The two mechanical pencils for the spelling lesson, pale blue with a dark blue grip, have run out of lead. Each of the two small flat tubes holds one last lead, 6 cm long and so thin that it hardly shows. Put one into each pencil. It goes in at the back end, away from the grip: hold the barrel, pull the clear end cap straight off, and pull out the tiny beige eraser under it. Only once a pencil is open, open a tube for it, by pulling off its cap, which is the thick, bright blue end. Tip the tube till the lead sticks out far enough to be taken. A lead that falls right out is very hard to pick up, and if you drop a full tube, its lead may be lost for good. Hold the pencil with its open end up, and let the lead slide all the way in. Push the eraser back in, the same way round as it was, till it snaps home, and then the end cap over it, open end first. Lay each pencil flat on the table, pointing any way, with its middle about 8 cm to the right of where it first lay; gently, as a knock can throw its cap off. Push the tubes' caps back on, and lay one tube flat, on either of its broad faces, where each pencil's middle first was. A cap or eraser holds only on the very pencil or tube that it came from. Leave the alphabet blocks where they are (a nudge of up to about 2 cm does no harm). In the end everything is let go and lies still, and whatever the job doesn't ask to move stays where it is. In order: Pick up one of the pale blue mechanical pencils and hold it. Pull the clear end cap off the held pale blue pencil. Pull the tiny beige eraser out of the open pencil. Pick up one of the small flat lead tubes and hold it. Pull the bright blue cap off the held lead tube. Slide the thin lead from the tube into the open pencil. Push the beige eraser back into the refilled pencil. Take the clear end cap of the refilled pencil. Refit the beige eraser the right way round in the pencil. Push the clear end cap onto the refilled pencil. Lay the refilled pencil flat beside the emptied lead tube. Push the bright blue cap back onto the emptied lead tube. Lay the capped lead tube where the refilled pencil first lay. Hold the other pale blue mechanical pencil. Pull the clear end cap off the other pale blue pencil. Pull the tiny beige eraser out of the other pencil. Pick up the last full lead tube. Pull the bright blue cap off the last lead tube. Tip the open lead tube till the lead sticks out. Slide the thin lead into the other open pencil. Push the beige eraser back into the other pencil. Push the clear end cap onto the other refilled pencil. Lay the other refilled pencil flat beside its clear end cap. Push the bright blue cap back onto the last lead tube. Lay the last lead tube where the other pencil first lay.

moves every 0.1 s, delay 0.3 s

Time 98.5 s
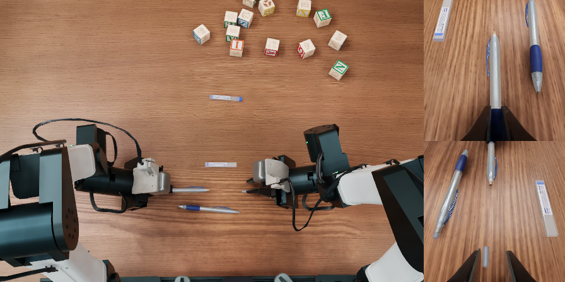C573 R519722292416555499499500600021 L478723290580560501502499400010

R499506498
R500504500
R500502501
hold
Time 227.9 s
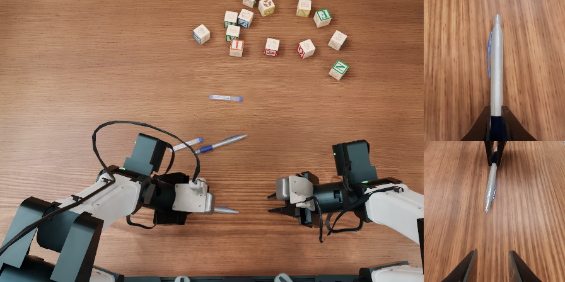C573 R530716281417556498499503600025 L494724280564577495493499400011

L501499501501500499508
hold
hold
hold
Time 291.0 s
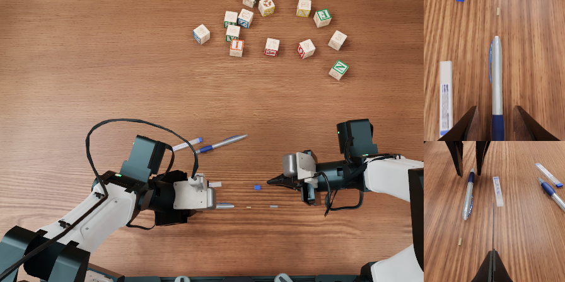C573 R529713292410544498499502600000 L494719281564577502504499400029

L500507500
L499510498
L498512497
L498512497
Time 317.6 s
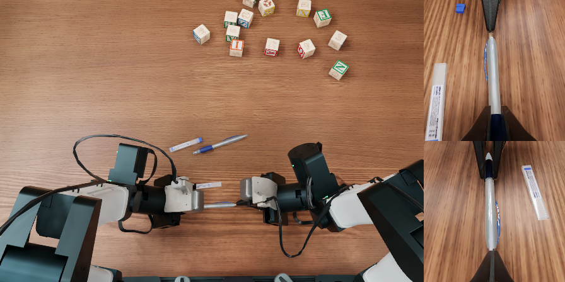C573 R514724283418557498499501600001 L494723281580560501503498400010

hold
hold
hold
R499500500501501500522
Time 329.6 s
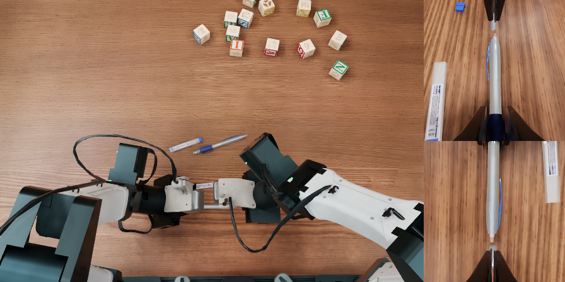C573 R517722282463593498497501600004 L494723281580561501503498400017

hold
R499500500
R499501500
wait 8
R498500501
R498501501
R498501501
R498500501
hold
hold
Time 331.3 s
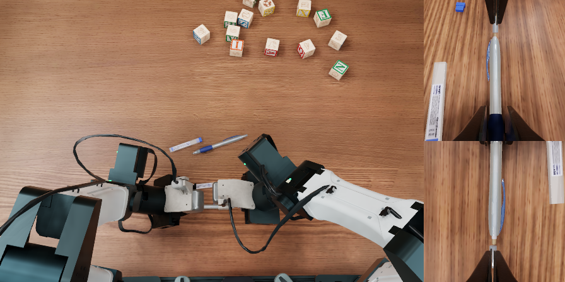C573 R516723282463593497497502600004 L494723281580561501503498400017

R499499501
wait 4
R499500501
R499500502
hold
R499500502
R499499502
R499499502
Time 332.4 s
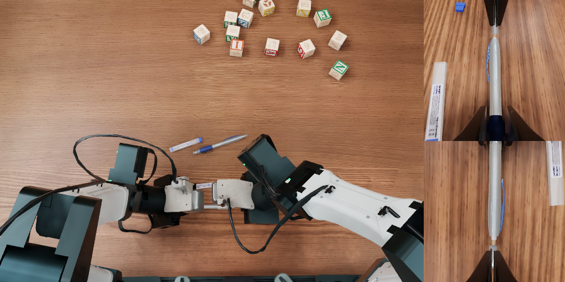C573 R516723282463593497497502600004 L494723281580561501503498400017

R498498502
R498498502
R498498502
R498498502
R498498502
R499499502
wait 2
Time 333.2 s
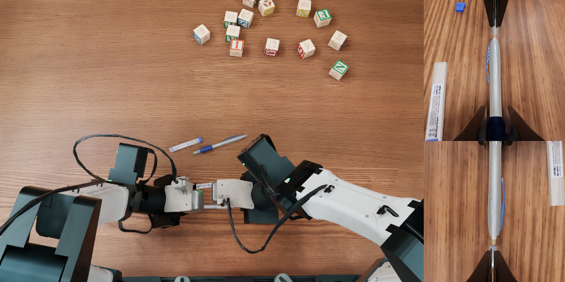C573 R516723282463593497497502600004 L494723281580561501503498400017

hold
R500499500
hold
hold
R500499500
R499498500
R499498499
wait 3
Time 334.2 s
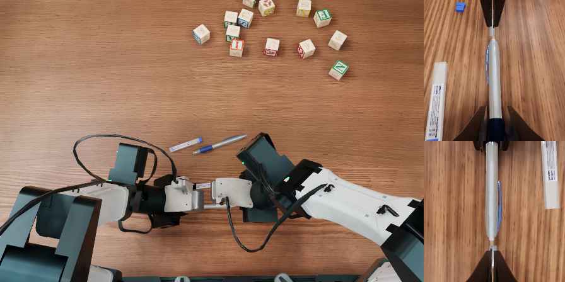C573 R515723282463593498497501600004 L494723281580561501503498400017

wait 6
R499500500
hold
R499500501
hold
hold
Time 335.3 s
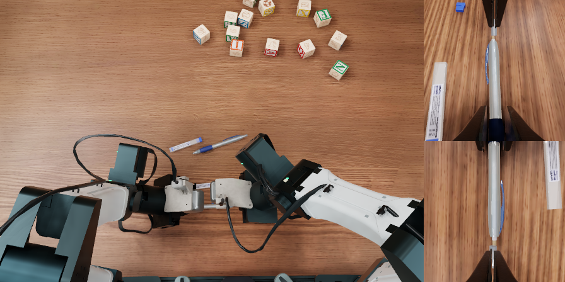C573 R515723282463593497497502600004 L494723281580561501503498400017

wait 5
R499501501
R499501502
R500501502
R500502502
R501502501
R501503501
R501503501
R501502501
R501502500
hold
hold
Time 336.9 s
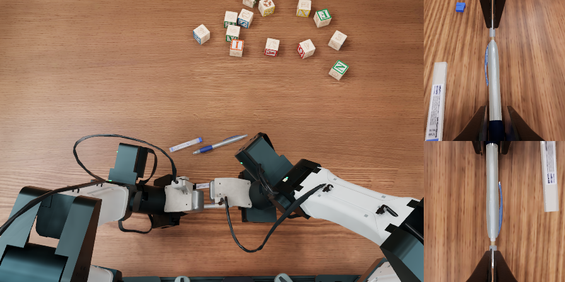C573 R515723282463593498497501600004 L494723281580561501503498400017

hold
hold
hold
R500501500
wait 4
L500500500500500500495
L500500500500500500495
L500500500500500500495
L500500500500500500495
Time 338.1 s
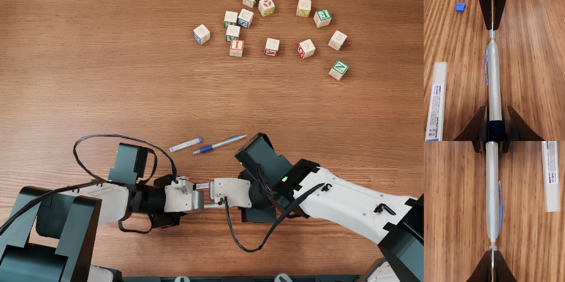C573 R515723282463593498497501600004 L494723281580561501503498400016

L500500500500500500495
L500500500500500500495
L500500500500500500495
L500500500500500500509
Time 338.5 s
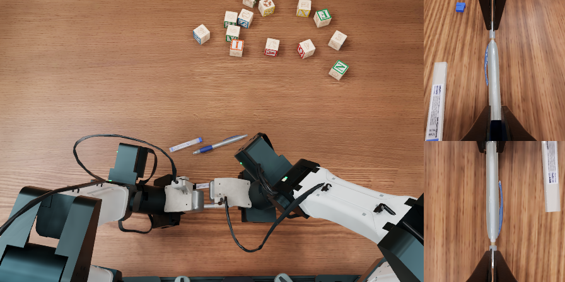C573 R515723282463593498497501600004 L494723281580561501503498400010

hold
hold
hold
hold
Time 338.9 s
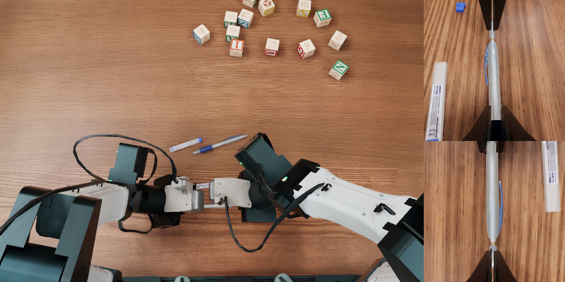C573 R515723282463593498497501600004 L494723281580561501503498400010

hold
R499500499
R498500499500500501500
R498500500500500502500
R499500500500500503500
R499500499500500504500
R499500498500500505500
R499500498499499505500
R499499498500499506500
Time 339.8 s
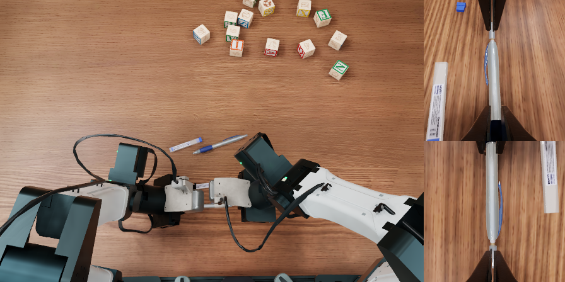C573 R514723283462593498497501600004 L494723281579561501503498400010

R498499498500499507500
R499499497500499507500
R499499497500499507500
R499499496500499507500
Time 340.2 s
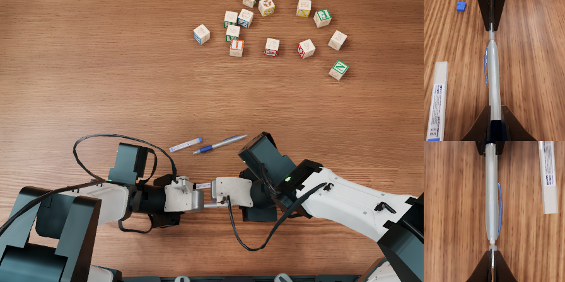C573 R514723283458591497497501600004 L494723281579561501503498400010

R499499496500499507500
R499499496499499507500
R500499496499499507500
R499499496500499507500
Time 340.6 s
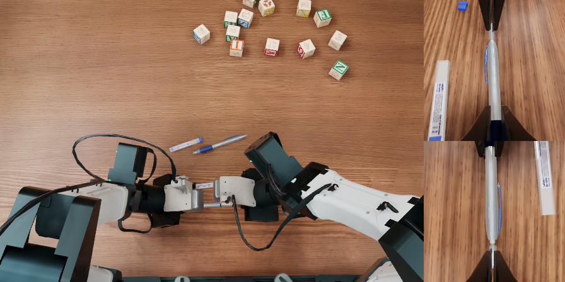C573 R514724283454589498497501600004 L494723281579561502503499400010

R499498496500499507500
R500498496500499506500
R500498496500499506500
R499498496500499506500
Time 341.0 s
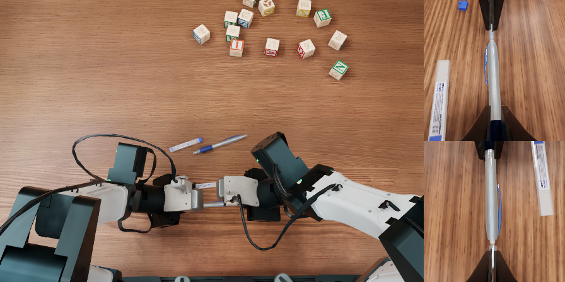C573 R514724283447585497497501600004 L494724282579561502504499400010

R500498496500499507500
R500498496500499506500
R500498496499498506500
R500499496499498505500
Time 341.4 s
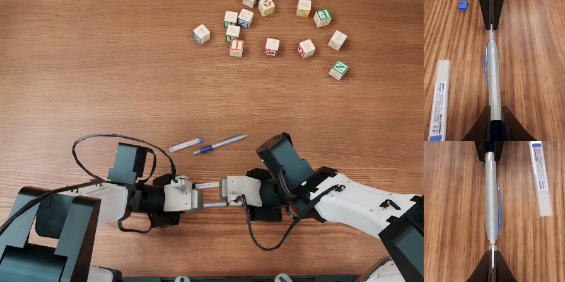C573 R514724283443582498497501600004 L494724282579561502504499400010

R499499495499499505500
R499499495499499503500
R499499495
R499499495
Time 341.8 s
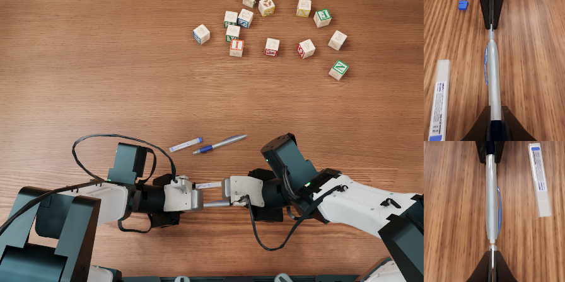C573 R514724283440580498496500600004 L494724282579561502504499400010

R500499496
R500499496
R500499496
R500499496
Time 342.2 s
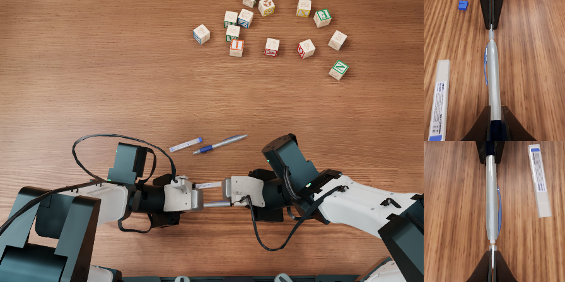C573 R514724283439579498496500600004 L494724282579561502504499400010

R500499497
R500499497
R500499497
R500499498
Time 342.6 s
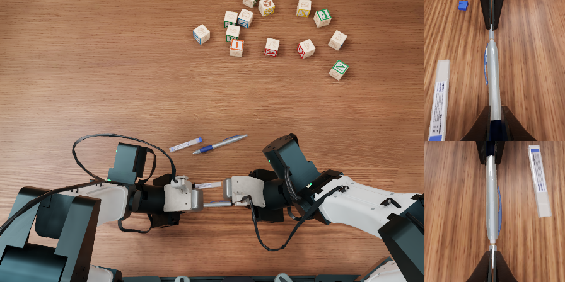C573 R514724283438579498497500600004 L494723282579561502504498400010

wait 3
R499499499500500502500
R498498500500499504500
R498499500500499506500
R498499500500499507500
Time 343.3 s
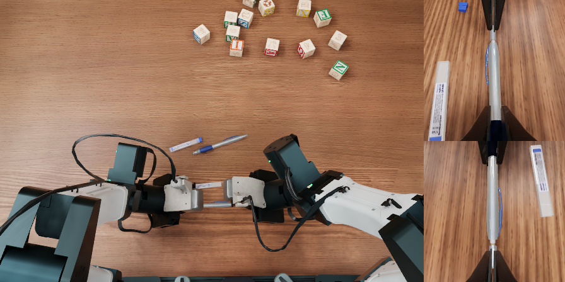C573 R514724283438578497496501600004 L494723281580560502503498400010

R498499500500499507500
R498499501499499507500
R497500501499498507500 L499502500
R497500501499498507500 L499502500
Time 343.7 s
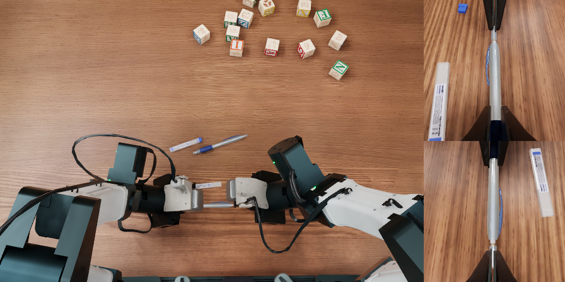C573 R514724282434575498497500600004 L494723281580560502503498400010

R497500501500498508500 L499502500
R497500501500498508500 L499502500
R497500501500498507500
R497500501500498507500
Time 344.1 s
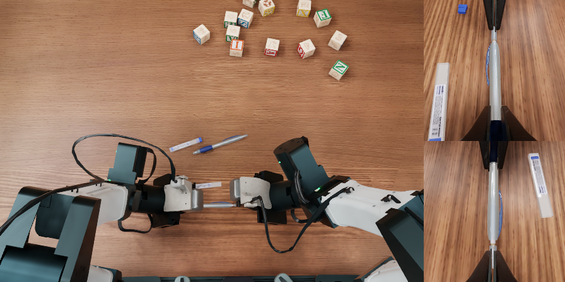C573 R514724282429571497497501600004 L494723281580560502503498400010

R499501501500499507500
R499501500500499507500
R501503500499499505500
R502504501498500504500 L498502500
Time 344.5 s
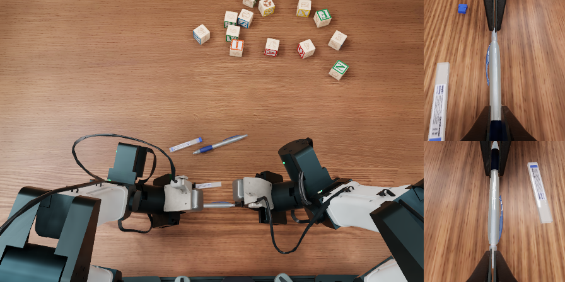C573 R513723282424565496496500600004 L494723281580560502503498400010

R502504501499500504500 L498502500
R502505501499500503500 L498502500
R502505501 L498502500
R502505501 L498502500
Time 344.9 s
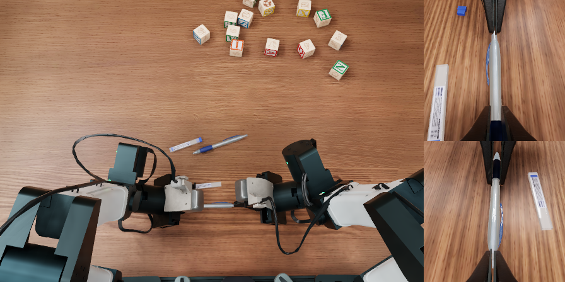C573 R513723282420560495494500600004 L494723281580559501503498400010

R502505501 L498502500
R502505501 L498502500
R503504501 L499502500
R502504501
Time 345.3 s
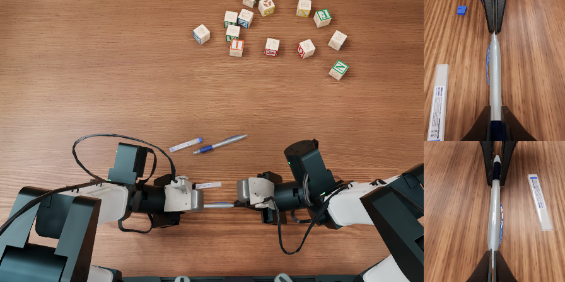C573 R513723282418557495494501600004 L494723281580560501503498400010

R502503501
R501502501
R501501501
R501501501
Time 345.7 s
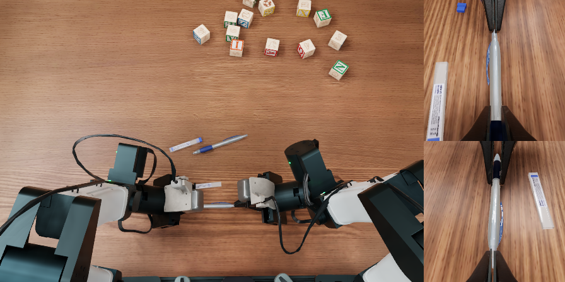C573 R513723282418557494494501600004 L494723281580560501503498400010

hold
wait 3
R500501501500501500500
R499501501
R498501501
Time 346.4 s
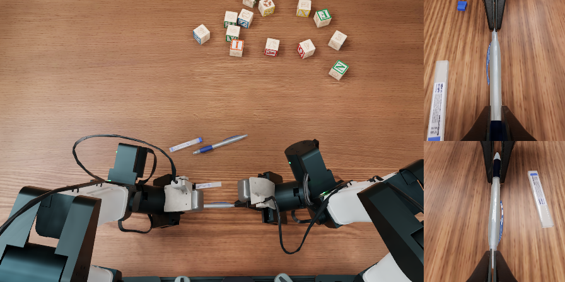C573 R513724282418557494494501600004 L494724281579561502503499400010

R498501501
R497500501
R497500501
R496501501
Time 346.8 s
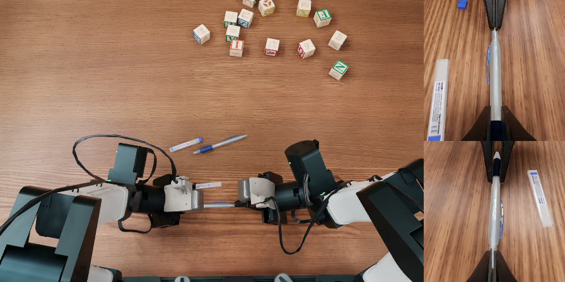C573 R513724282418557495494501600004 L494724281579561502504499400010

R495501501
R495500501
R496500501
R497500501
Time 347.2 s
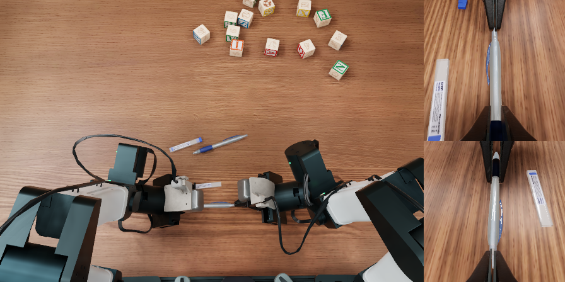C573 R513724282418557495494501600004 L494724281579561502504498400010

R497500501
R497500501
R497500501
R498501502
